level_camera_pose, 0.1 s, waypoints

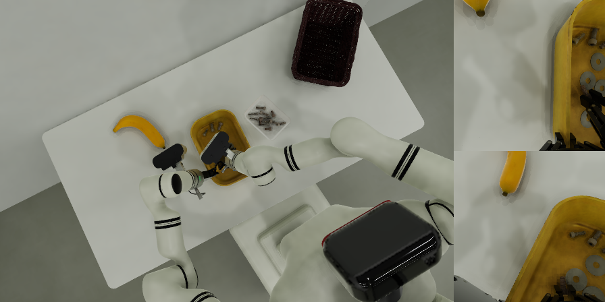R -24 977 87, -32 93 18, 59 5 81, 12. L -54 957 18, 28 96 9, 85 -29 44, 9. Camera 1007, 0 99 10, 100 0 0
R494744272468593518559505581012 L486739255528596509585471544009

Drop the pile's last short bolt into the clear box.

R497736271467593519558504581004 L486739255529595510584470544004
